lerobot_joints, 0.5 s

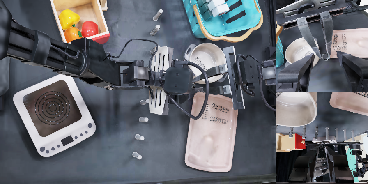R joints 4 -10 60 -6 -17 6, -41 -91 105, -9 83 -56, -99 -11 0, 14. L joints -5 16 34 -8 -31 13, -43 -66 124, -3 -94 -34, -99 8 -13, 41. Camera -120 202 715, 10 -22 -97, -3 -97 22
{"right_j1.pos": 4.3, "right_j2.pos": -10.3, "right_j3.pos": 59.7, "right_j4.pos": -6.2, "right_j5.pos": -17.0, "right_j6.pos": 5.8, "right_grip.pos": 24, "left_j1.pos": -5.5, "left_j2.pos": 15.9, "left_j3.pos": 34.2, "left_j4.pos": -8.0, "left_j5.pos": -30.7, "left_j6.pos": 13.0, "left_grip.pos": 69}

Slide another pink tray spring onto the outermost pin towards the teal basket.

{"right_j1.pos": 4.3, "right_j2.pos": -10.2, "right_j3.pos": 59.7, "right_j4.pos": -6.0, "right_j5.pos": -17.2, "right_j6.pos": 5.4, "right_grip.pos": 46, "left_j1.pos": -5.4, "left_j2.pos": 16.1, "left_j3.pos": 34.2, "left_j4.pos": -7.7, "left_j5.pos": -31.5, "left_j6.pos": 13.0, "left_grip.pos": 0}
